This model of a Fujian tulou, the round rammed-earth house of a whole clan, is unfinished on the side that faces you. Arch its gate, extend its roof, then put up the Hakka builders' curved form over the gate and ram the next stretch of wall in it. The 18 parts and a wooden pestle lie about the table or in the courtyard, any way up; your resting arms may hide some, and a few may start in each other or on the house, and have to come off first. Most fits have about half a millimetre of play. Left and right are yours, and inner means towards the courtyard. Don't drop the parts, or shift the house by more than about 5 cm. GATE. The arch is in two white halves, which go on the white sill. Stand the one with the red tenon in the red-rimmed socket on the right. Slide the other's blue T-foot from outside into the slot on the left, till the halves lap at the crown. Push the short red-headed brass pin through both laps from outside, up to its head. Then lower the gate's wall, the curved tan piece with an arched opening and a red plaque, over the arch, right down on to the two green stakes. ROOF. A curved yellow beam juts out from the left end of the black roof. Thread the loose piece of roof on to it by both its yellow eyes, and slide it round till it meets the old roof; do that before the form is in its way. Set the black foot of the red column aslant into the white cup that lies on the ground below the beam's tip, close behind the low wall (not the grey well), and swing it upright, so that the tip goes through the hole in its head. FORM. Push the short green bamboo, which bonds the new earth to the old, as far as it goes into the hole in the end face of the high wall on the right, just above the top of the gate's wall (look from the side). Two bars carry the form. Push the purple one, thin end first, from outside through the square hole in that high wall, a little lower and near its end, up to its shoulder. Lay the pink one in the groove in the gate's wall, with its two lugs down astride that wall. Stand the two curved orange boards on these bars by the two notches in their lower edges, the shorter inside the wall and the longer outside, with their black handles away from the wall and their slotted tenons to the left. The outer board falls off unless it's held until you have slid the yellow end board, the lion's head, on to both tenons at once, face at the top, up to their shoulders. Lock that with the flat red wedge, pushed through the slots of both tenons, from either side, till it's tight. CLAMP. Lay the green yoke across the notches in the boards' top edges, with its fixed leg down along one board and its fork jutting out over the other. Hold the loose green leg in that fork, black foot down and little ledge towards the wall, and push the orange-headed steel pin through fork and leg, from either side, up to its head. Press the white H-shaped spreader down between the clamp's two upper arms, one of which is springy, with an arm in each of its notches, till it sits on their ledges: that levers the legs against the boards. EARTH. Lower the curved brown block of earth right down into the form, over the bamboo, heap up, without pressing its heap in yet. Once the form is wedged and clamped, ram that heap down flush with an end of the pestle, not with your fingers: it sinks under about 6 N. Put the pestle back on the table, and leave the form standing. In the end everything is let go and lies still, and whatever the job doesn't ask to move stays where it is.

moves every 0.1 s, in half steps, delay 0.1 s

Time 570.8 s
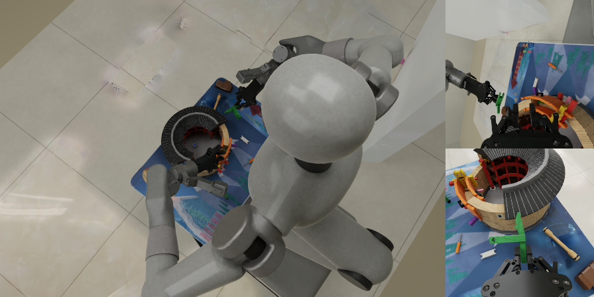C573 R514826392437560452443506582009e610735397 L500807340567556548479577440018e464742236

R517472380493476521492 L536498520531528517500
R509476381497478521492 L538506522518516509500
R502476386497480519492 L525502514509508503500e490498516
R502478390496480515492 L509500505e481486509
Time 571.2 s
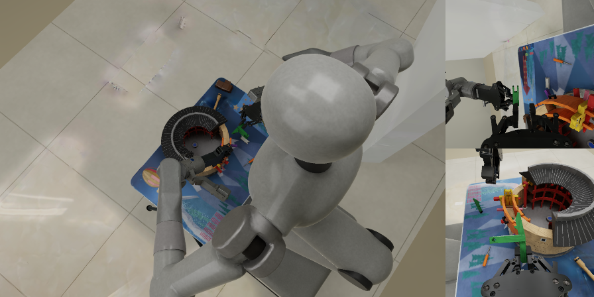C573 R517821369437549440430498572009e616735393 L507807344569555547461583460018e467747239

R492476416498486511492 L500504498
R483474436499492506492
R488484465
R495494485 Le492492501
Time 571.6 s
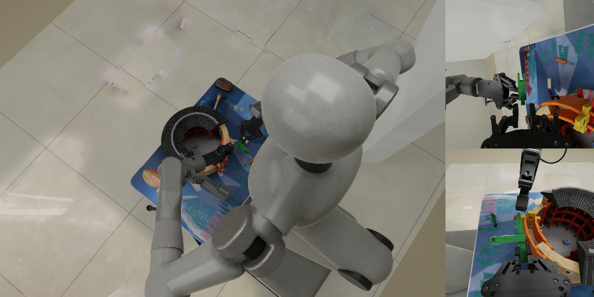C573 R515816355439545434425494566009e617736392 L507807344570555547461583461018e464745240

Le492492501
hold
hold
hold
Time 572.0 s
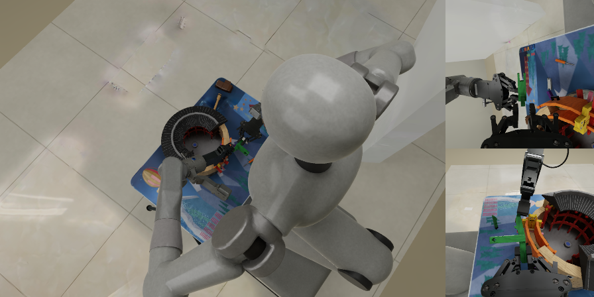C573 R515816354439545434425494565009e617736392 L507808344570555546461583461018e464744241

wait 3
L509506505
L516510510
L520512513502502502500
L518512509
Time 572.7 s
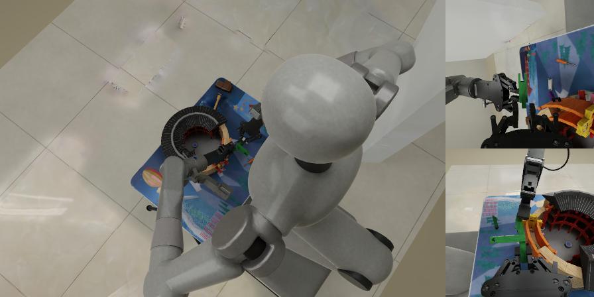C573 R515816354440545434424494565009e617736392 L509809345569555547460583461018e464745242

L515508508e492496511
L513506506e490492512
L509506505
L509506507
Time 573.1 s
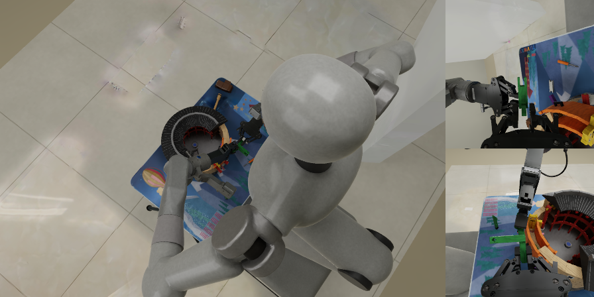C573 R515816354440545434424494565009e617736392 L511811346569555547460583462018e463745244

L509506507
L509504505500500500494
L509502503500500498494
L506502501500500498484e493494505
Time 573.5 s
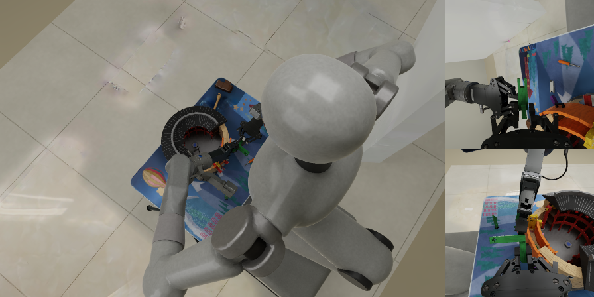C573 R515816354440545434424494565009e617736392 L512812348569555547460583462015e463746245

L504500499500500500487e493494505
L500500500500502502494
L500498500500502500494
L500498500500500500494
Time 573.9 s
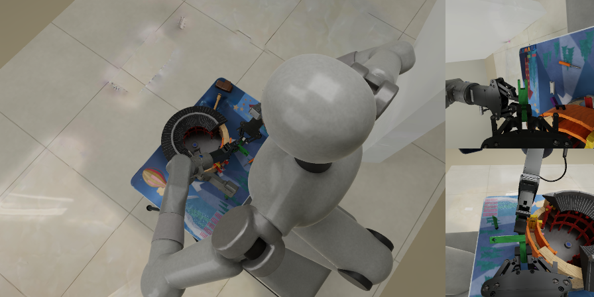C573 R515816353440545434424494565009e617736392 L513812347570555547460583462006e463745245

L500498502
L500500502
L500500500
L500500500
R502500500500500500514
R502500500500500500511
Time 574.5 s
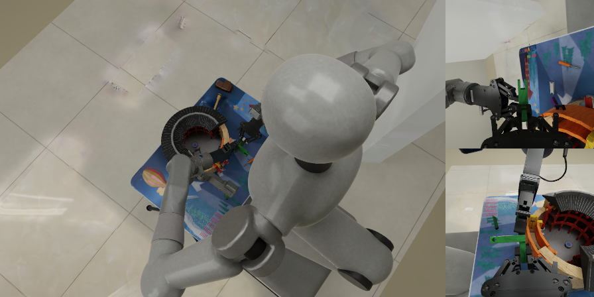C573 R515816353440545434424494565009e617736392 L513812347569555547460583462006e463745245

R500500500500500500509
hold
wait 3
R512492514498504502500
R525486530497510505500
